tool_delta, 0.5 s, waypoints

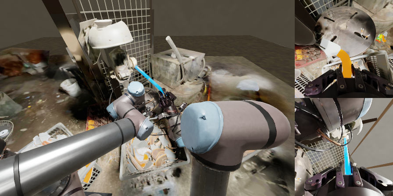R 82 385 462, -30 -40 87, 52 -83 -20, 31. L -63 567 426, -1 97 25, 100 2 -3, 35. Camera 1016, -2 69 72, 100 3 0

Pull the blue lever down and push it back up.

R492470508486504504501 L500500500500500500465
